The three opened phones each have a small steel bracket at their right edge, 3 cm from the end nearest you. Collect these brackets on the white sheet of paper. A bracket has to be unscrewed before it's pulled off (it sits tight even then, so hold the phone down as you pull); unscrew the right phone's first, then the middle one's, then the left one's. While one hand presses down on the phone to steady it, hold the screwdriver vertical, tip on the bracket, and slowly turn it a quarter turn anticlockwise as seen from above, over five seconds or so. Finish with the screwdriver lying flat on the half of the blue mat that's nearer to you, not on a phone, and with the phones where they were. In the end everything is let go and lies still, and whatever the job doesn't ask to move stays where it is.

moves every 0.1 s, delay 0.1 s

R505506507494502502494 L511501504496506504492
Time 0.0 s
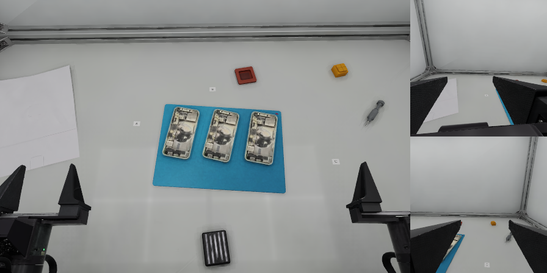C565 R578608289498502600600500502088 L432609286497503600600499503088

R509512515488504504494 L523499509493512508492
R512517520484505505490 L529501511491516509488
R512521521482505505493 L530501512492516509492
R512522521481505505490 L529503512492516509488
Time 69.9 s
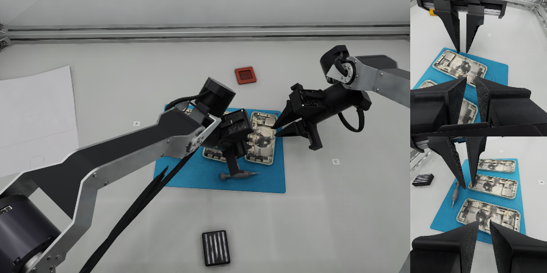C565 R543648320437577489488504599021 L528646309564574518526501403018

R504502504503500504500 L512512494
R503502503502500503500 L508511498500498501500
R502503503502500503500 L508511499
R502503503503500503500 L510512496499498501500
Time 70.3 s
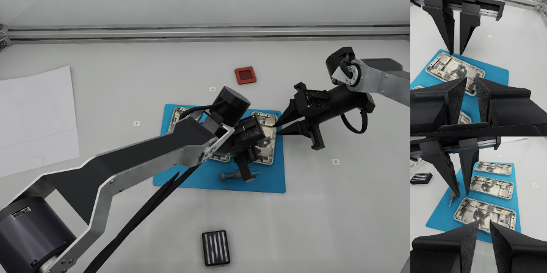C565 R544648322434575492488500599021 L532647308564574520528502404018

R502503502502500503500 L509513496
R502502502502500503500 L507511497500499501500
R502502502502500502500 L507511498500498501500
R502503502502500502500 L507511497
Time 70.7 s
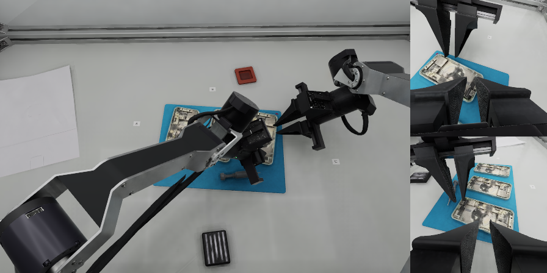C565 R544649322432573494488497599021 L536648307564574522531502405018

R501502502 L506512496
R501502501 L503510498
L501509499
L500508500
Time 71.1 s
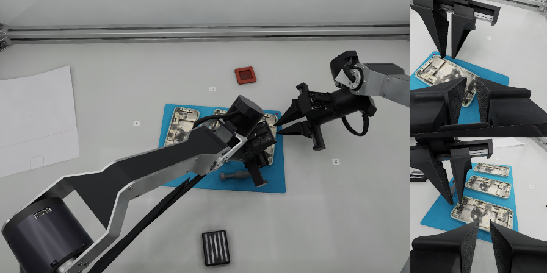C565 R545649323431572494488497599021 L537649307563574522531502405018

L500509499
L499509499
L499509499
L499507499
L500504499
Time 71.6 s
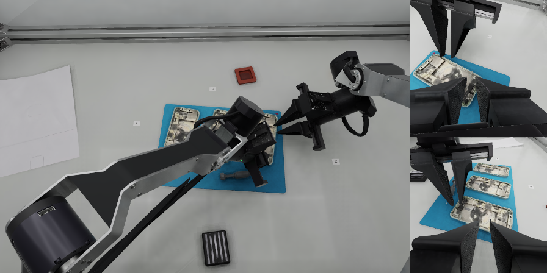C565 R545649323431572494488496599021 L537651307563575522531502405018

hold
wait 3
R492506499499500501500 L508504504499499501500
R483513498498500501500 L517509507
R483515497496500500500 L517510506499500501500
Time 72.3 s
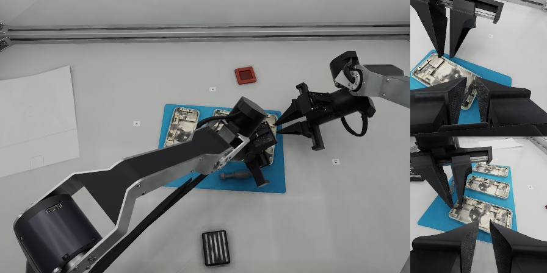C565 R543651323430571495489496599021 L540653308562575522532501405018

R486513496496499500500 L511508503499501501500
R494511497497499499500 L504504503
R498510497498499498500 L501503501499500501500
R501512496497500497500 L498507498498500502500
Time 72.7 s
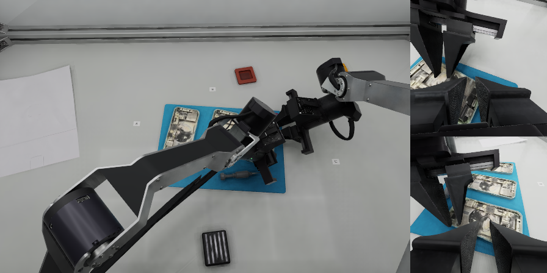C565 R540655322430571491488500599021 L543656309562576521531501405018

R503517493496500496500 L496509497498500503500
R503516494496499496500 L496508497498500503500
R502515494497499496500 L497507498
R502515494497500496500 L497506498
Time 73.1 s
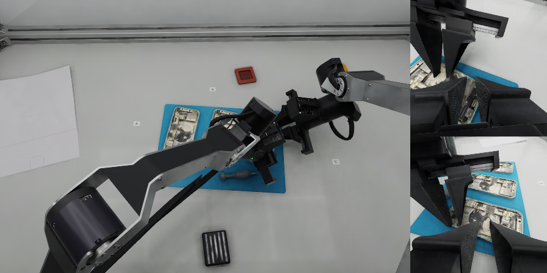C565 R540655322430571491488501599021 L543656309561577520531500405018

R503515494497500496500 L498506498
R502515494497499496500 L497506498
R502515494497499496500 L497506498499500501488
R503515494497499496500 L498505498499500501488
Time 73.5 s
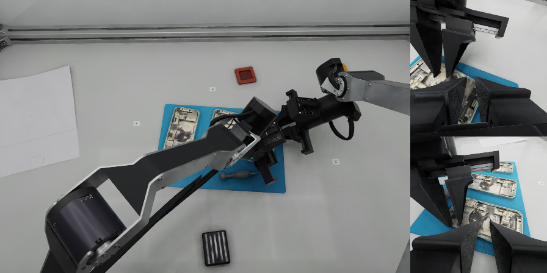C565 R540655322430571491488501599021 L543656309561577520531500405013

R503515494497500496500 L497505500500499501493
R502515494497500496500 L497505498
R502515494497499496500 L497505499
R502515494497499496500 L497505499
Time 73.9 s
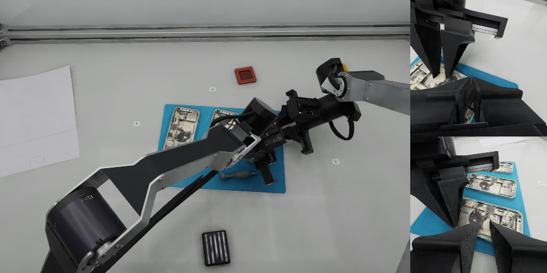C565 R540655322430571491488501599021 L543656309561576521531501405005

R503515494497499496500 L497505499499500501490
R503515494497500496500 L497505498
R503515494497500496500 L497505498
R502515494497499496500 L497505498
R502515494497499496500 L497504498
R503515494497499496500 L499499500500500500496
R503515494497500496500 L501495501500500499496
R503515494497500496500 L501495501
R502515494497499496500 L502493501501500499496
R502515494497499496500 L502490502502500498496
R503515494497499496500 L503487503502500497496
R503515494497500496500 L503485504503500497496
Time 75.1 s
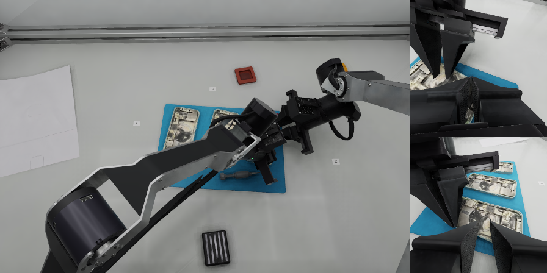C565 R540655322430571491488501599021 L543656309561576521531501405004

R503515494497500496500 L504485503502500497496
R503515494497499496500 L504482504503500496496
R502515494497499496500 L505479504504501495496
R502515494497500496500 L505479504503501495496
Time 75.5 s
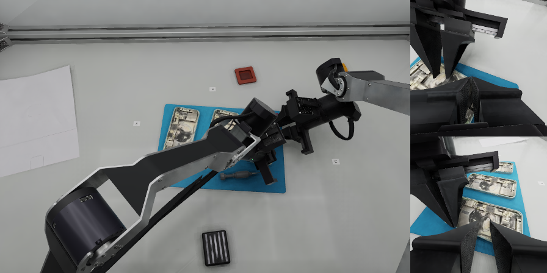C565 R540655322430571491488501599021 L543656309562576521531501405004

R503515494497500496500 L505480504503500496496
R502515494497499496500 L505480505503500496496
R503515494497499496500 L505480504503501496496
R503515494497499496500 L505480504503501496496
R502515494497500496500 L505480504503500496496
R503515494497500496500 L504480505503500496496
R503515494497499496500 L504483504502500497496
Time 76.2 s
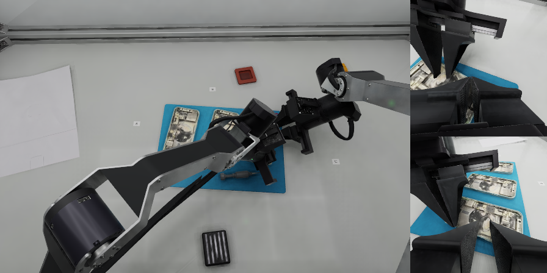C565 R540655322430571491488501599021 L543655309562576522532502405003

R503515494497499496500 L504486503502500497497
R503515494497500496500 L504492503
R503515494497500496500 L500506499
R503515494497499496500 L498510498
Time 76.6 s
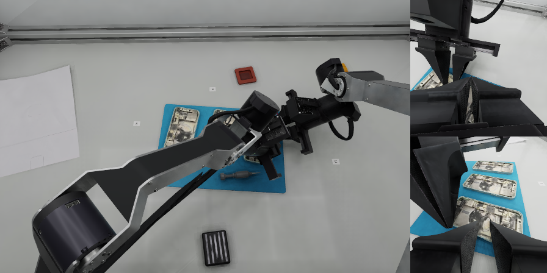C565 R540655322430571491488501599021 L545649311565572525532504405003

R503515494497499496500 L498508498
R503515494497499496500 L498508498
R503515494497499496500 L499507498
R503515494497500496500 L499505498
R503515494497500496500 L499503499
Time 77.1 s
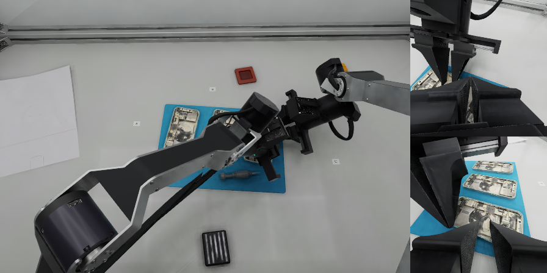C565 R540655322430571491488501599021 L544650310564573524532503405003

R503515494497499496500
R503515494497499496500
R503515494497500496500
R501505498499500498500 L490494496501500499497
R499494503502499500500 L480488493
R499490502503499500500 L468483497502499499497
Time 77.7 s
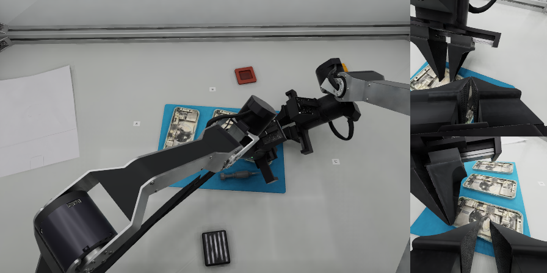C565 R540655322430571491488501599021 L540653307563575522532501405003

R499486501504500500500 L465479505503497498497
R499483501504500500500 L463482508503496498497
R492484502503500502500 L463489505502496500497
R485487502501501504500 L463490505501496500497
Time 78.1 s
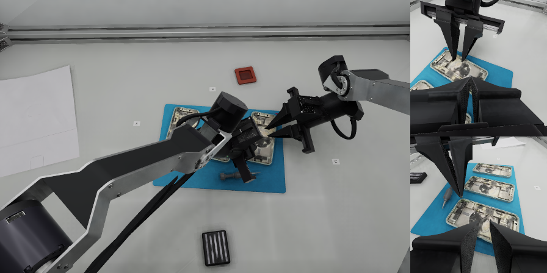C565 R539651322429570494488497599021 L526648309562574527536503407003

R481489502501501506500 L463489505502496499497
R480492501501500506500 L462490506502495499497
R480494501500500506500 L462491505502495500497
R480496501500499506500 L463492505502495500497
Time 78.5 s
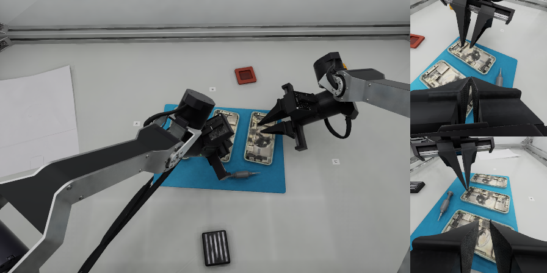C565 R532648323423564495490496599021 L512647311559575530542503409003

R480498501500499506500 L463491506502495499497
R480500501499499506500 L462491506502494499497
R480501501499499506500 L462491506502494500497
R480504501498499506500 L463492506502494500497
